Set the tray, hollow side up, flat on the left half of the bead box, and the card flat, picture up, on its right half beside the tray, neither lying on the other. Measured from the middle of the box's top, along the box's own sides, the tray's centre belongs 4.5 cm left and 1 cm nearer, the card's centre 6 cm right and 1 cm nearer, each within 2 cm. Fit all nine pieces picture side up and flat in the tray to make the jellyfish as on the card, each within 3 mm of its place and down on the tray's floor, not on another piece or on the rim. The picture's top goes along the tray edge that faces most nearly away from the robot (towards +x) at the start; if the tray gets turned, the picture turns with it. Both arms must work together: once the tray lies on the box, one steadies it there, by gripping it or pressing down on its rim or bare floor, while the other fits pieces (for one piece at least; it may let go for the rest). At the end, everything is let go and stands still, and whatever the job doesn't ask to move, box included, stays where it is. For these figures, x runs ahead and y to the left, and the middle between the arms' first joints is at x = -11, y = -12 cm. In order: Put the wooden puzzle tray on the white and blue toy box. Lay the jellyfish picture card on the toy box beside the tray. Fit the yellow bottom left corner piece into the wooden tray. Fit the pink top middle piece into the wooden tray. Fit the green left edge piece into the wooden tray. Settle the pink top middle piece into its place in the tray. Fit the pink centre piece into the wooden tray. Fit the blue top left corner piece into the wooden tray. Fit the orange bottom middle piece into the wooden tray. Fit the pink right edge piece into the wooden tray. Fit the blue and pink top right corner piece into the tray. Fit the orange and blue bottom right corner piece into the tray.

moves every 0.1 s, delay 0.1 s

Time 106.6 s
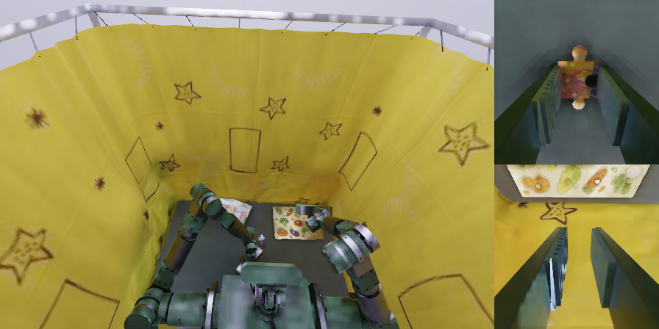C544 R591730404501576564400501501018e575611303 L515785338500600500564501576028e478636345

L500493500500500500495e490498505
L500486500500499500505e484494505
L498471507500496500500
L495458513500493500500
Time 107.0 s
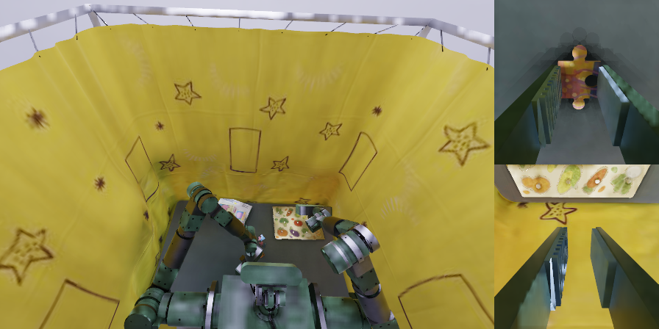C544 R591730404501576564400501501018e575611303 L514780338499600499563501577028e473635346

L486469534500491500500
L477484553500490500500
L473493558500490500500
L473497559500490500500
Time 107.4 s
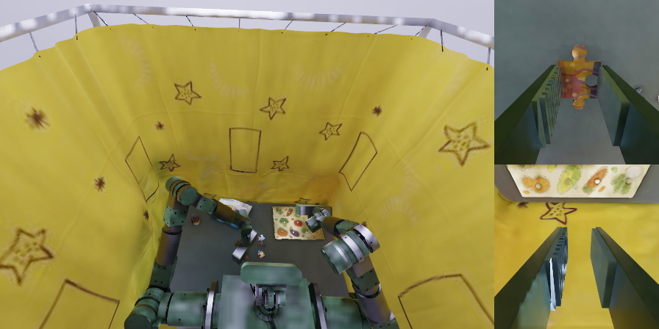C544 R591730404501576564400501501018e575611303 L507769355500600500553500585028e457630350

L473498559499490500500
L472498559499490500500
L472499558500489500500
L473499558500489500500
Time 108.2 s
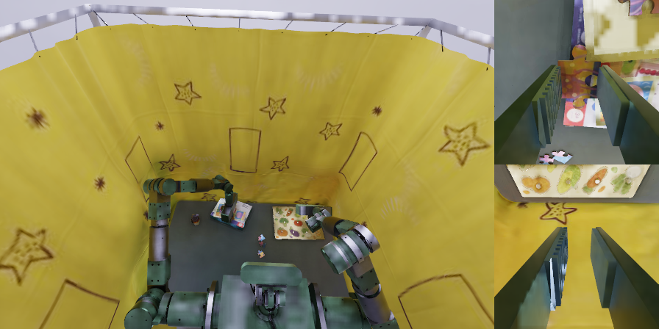C544 R591730404501576564400501501018e575611303 L485767408500600500525500597027e434643365

L479511521500495500500
L486512505499497500500
L492509500
L495506500
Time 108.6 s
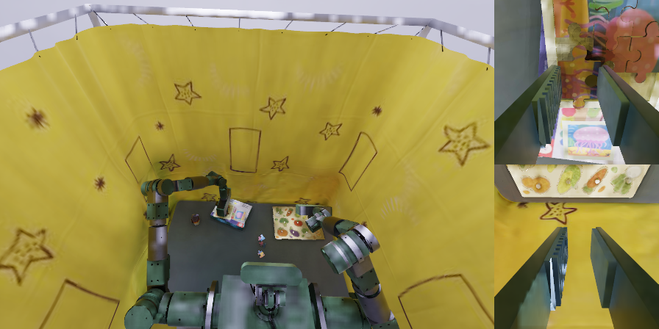C544 R591730404501576564400501501018e575611303 L477771416500600500518501598027e429648369

L496504500
L496504500
L498503500
hold
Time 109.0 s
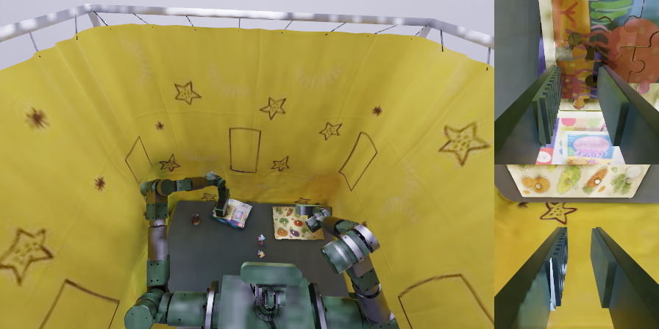C544 R591730404501576564400501501018e575611303 L476773416500600499518501598027e429649369

hold
hold
L497502499
L495503498500498500500
L495504499
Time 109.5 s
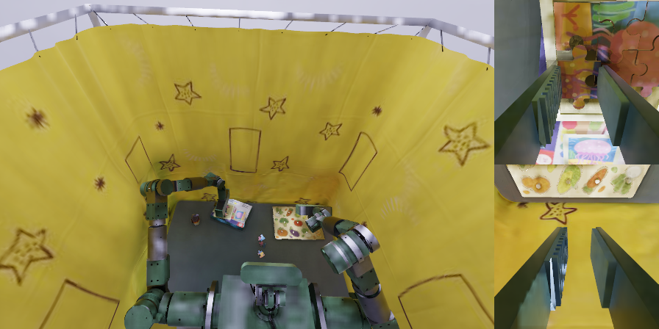C544 R591730404501576564400501501018e575611303 L475773416500600499518501598027e428649369

L496504500
L498502500
hold
hold
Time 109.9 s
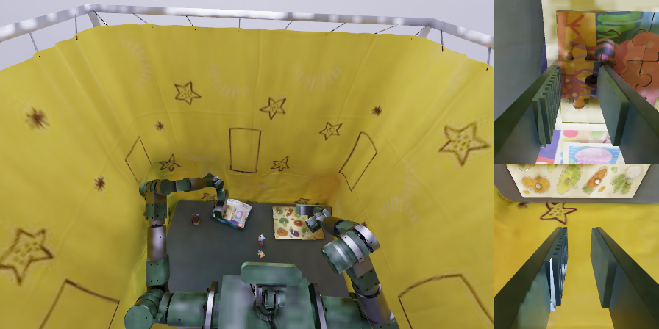C544 R591730404501576564400501501018e575611303 L474775415500600499516501599028e427649370

hold
L502499500
L504497500
L501500500
L497503500
L498502500
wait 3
L500500500500500500514
L500499500500500500508
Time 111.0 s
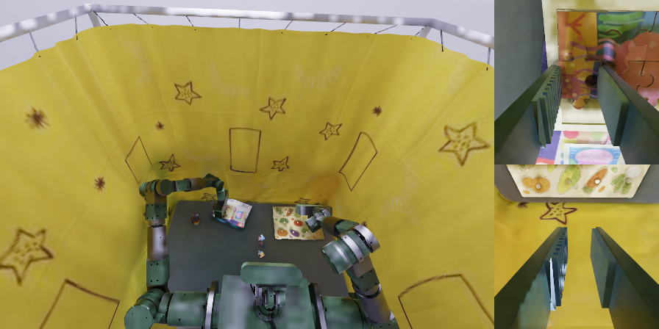C544 R591730404501576564400501501018e575611303 L474775415500600499516501599028e427650370

hold
hold
hold
hold
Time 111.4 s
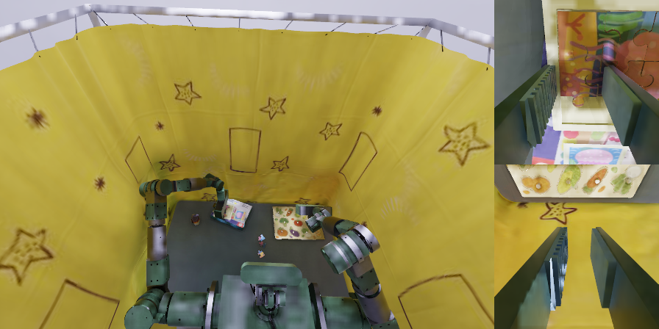C544 R591730404501576564400501501018e575611303 L474775415500600499516501599036e427650370

L502494500500499500514
L504487500500498500514
L520484493500489500500
L535483486500480500500
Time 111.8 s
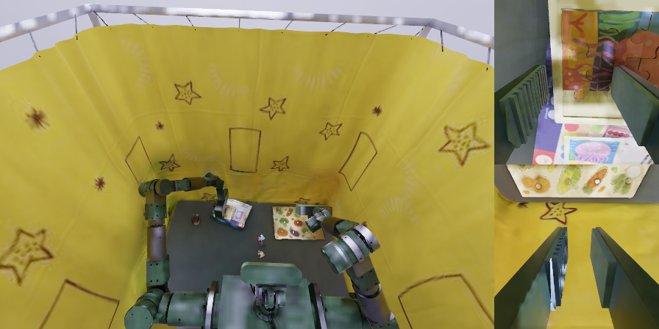C544 R591730404501576564400501501018e575611303 L475772414500600499511501599050e429648368

L545490475501476500500
L550498465501474500500
L551500462500473500500
L552500463500473500500
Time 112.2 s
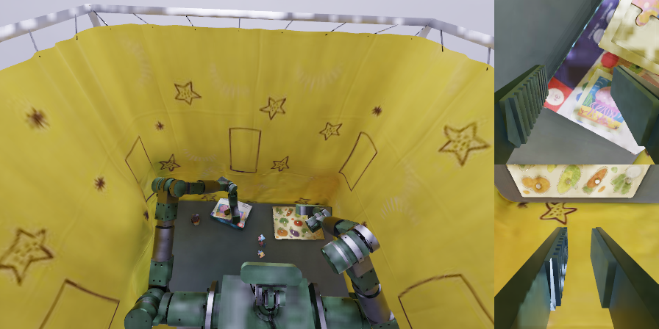C544 R591730404501576564400501501018e575611303 L492769404501600499477501597050e444641363

L552501463501473501500
L551501462501473501500
L551501462500473500500
L551501462500472500500
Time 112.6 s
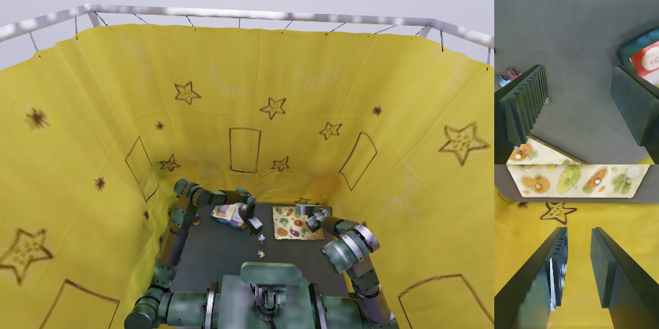C544 R591730404501576564400501501018e575611303 L518769385501600500434501575050e469637351

L541512470500476501500
L530523478501479501500e530516491
L515522488500486500500e512515504
L504518496499493500500
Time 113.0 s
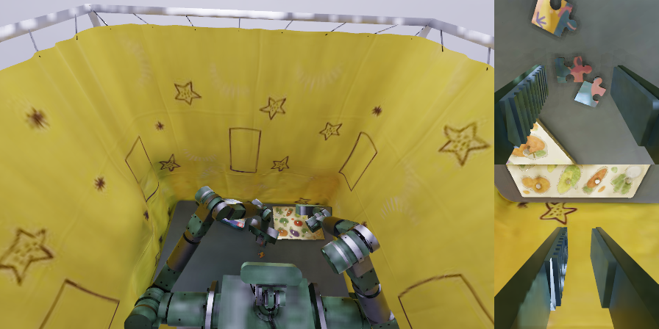C544 R591730404501576564400501501018e575611303 L533775373500600500412500547050e485640342

L500512499500496500500
L500508499e494507511
L500503500e492505511
hold
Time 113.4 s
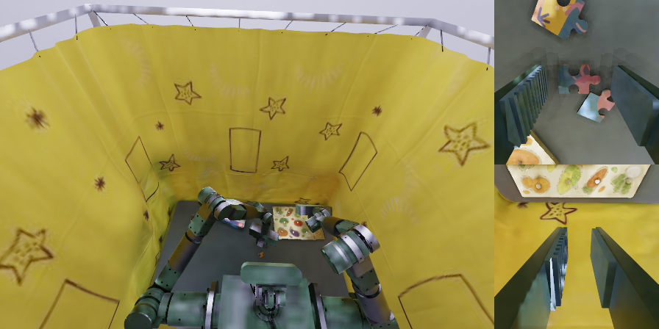C544 R591730404501576564400501501018e575611303 L534780373500600500409500542050e486643345

hold
hold
L500503500
L500505501
L500509501
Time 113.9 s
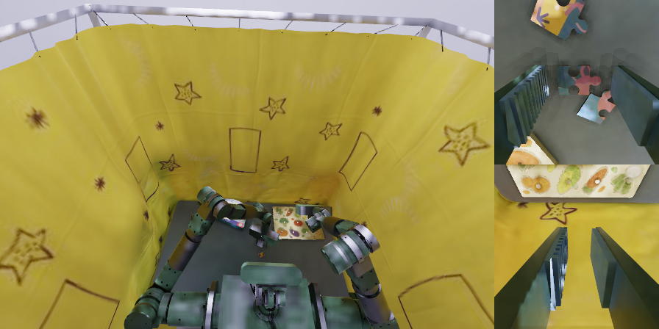C544 R591730404501576564400501501018e575611303 L534780373500600500409500542050e485644346

L500512501e495512513
L500510500e493512515
L500507500500499500500
L500503500
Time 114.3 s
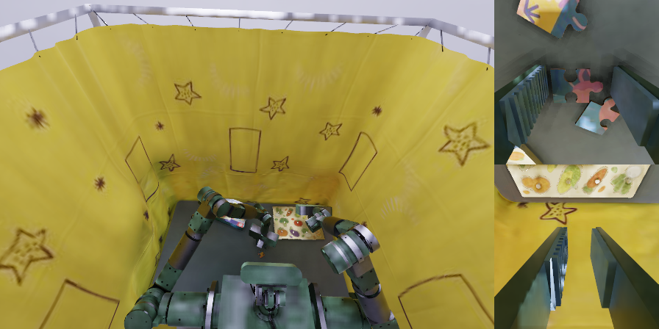C544 R591730404501576564400501501018e575611303 L534784373500600500409500542050e484648350

Le498503504
Le497503504
hold
hold
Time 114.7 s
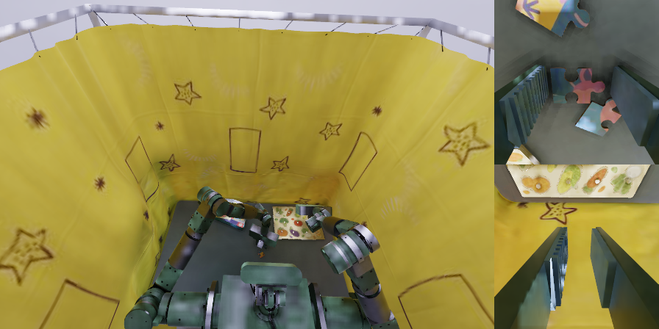C544 R591730404501576564400501501018e575611303 L534785373500600501409500542050e484648351

hold
L500500500500500500483
L500500500500500500483
L500500500500500500494
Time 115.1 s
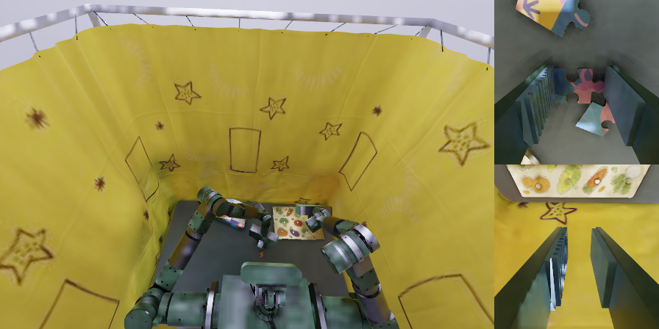C544 R591730404501576564400501501018e575611303 L534785373500600501409500542038e483648351

L500500500500500500495e492505510
L500494500500500500495e488502510
L500487500499500500505
L497471504500498500500
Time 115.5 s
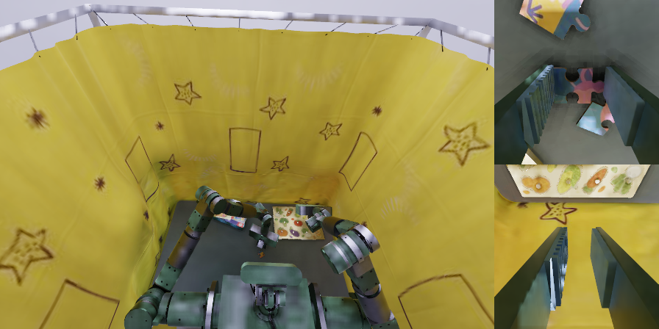C544 R591730404501576564400501501018e575611303 L534784373500600500409500542038e480648353

L493459509501496500500
L477468526501495500500e466486510
L462481540500495500500e457496521
L456491544500494500500
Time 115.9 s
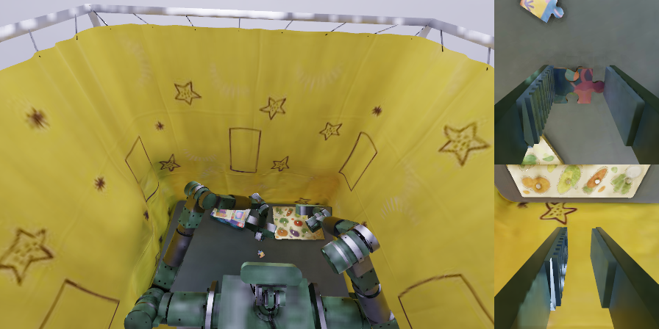C544 R591730404501576564400501501018e575611303 L527770380500600500407500537038e471642354

L455496545500494500500
L455497545500494500500
L455498545500494500500
L455498545500494501500
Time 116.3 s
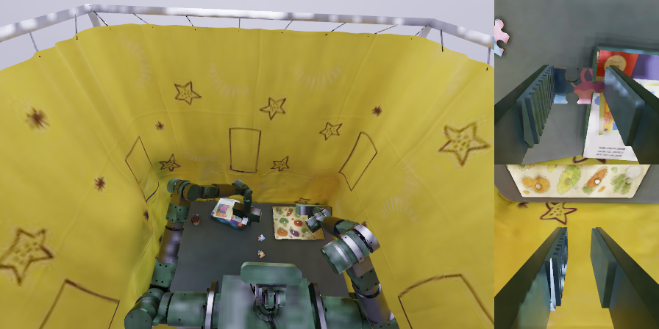C544 R591730404501576564400501501018e575611303 L509768400500600500404500529038e455643362

L454498545500494501500
L457503537500495500500
L460509529500495500500
L473512515500496501500
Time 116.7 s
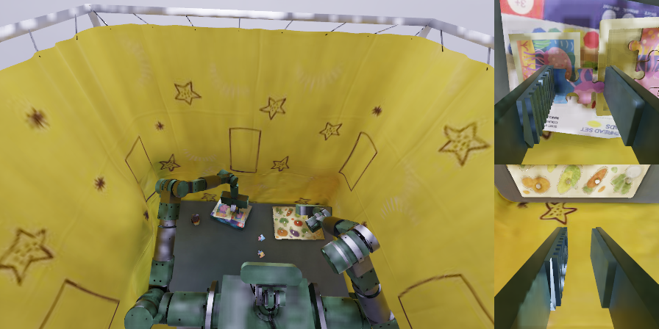C544 R591730404501576564400501501018e575611303 L491767418501600500402501521038e444647367

L484512504
L490509501
L493507501
L494505501
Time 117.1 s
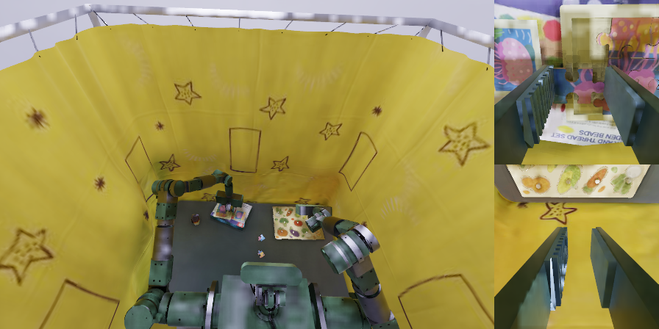C544 R591730404501576564400501501018e575611303 L485771421500600500402500519038e440650369

L494505500
L496503501
L498502501
L498502500
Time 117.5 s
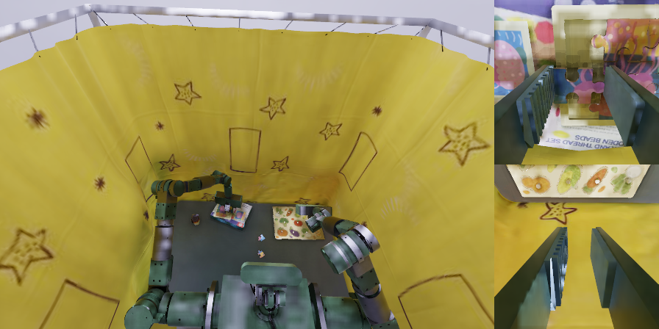C544 R591730404501576564400501501018e575611303 L484772420500600500402500519038e439650370

L497502500
L498501501
hold
hold
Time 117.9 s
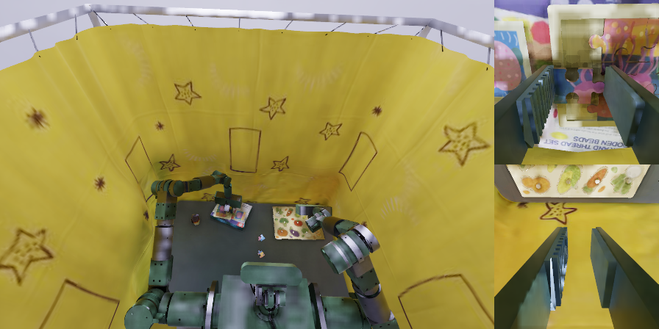C544 R591730404501576564400501501018e575611303 L483773420500600500402500519038e439650370

hold
L497502500500499500500
L494504500500498500500
L494504501
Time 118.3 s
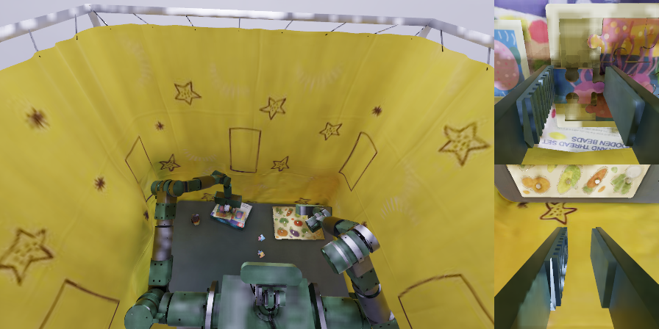C544 R591730404501576564400501501018e575611303 L482773421500600500402500518038e438651370

L496505500
L498503500
hold
hold
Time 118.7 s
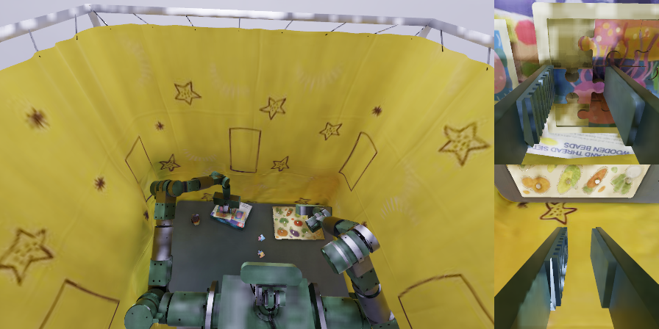C544 R591730404501576564400501501018e575611303 L481775421500600500401500517038e437651370

hold
L500500500500500500514
L500500500500500500508
hold
hold
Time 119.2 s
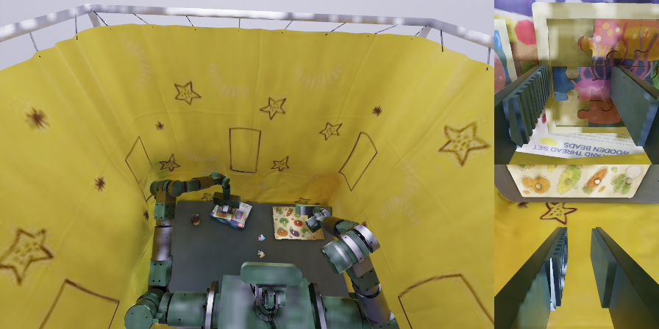C544 R591730404501576564400501501018e575611303 L481775421500600500401500517047e437651370

hold
hold
L503493500500501500500
L505486500500502500500
L522484492500508500500
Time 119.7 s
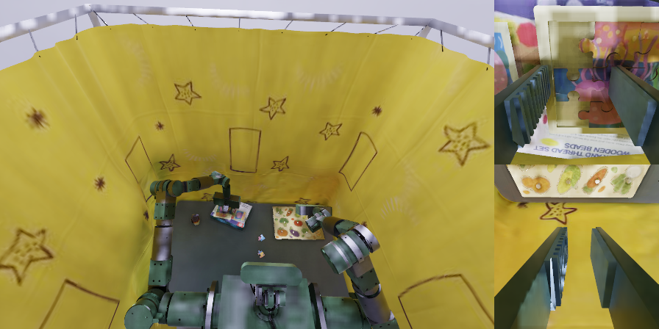C544 R591730404501576564400501501018e575611303 L481774420500600499402500518046e438651370

L538484484500513500500
L548491472500517500500
L553499463501520500500
L555501459500520500500
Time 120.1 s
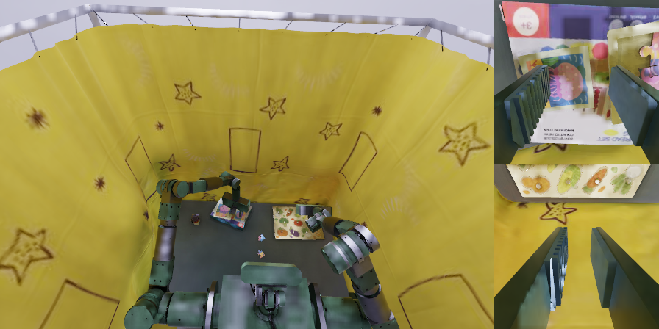C544 R591730404501576564400501501018e575611303 L498769411500600500407500538046e446648367

L555501459500520500500
L555502460500520499500
L555502460500520499500
L544512467500517500500e536508491
